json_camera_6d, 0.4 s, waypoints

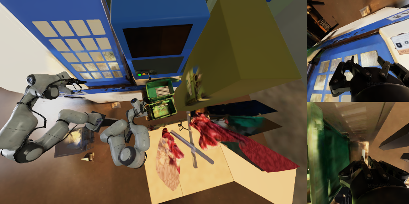R -101 157 1120, 28 50 82, -95 25 17, 22. L -715 -211 863, 14 -22 97, -96 -28 8, 88. Camera 1161, 0 -24 -97
{"right": {"position": [-0.101, 0.157, 1.120], "rotation": [0.124, 0.829, -0.545, -0.952, 0.254, 0.169], "gripper": 0.022}, "left": {"position": [-0.715, -0.211, 0.863], "rotation": [-0.249, 0.936, 0.247, -0.958, -0.275, 0.077], "gripper": 0.088}}

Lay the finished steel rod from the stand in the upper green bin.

{"right": {"position": [-0.097, 0.157, 1.126], "rotation": [0.139, 0.857, -0.496, -0.947, 0.262, 0.186], "gripper": 0.022}, "left": {"position": [-0.715, -0.211, 0.862], "rotation": [-0.249, 0.936, 0.247, -0.958, -0.275, 0.077], "gripper": 0.088}}
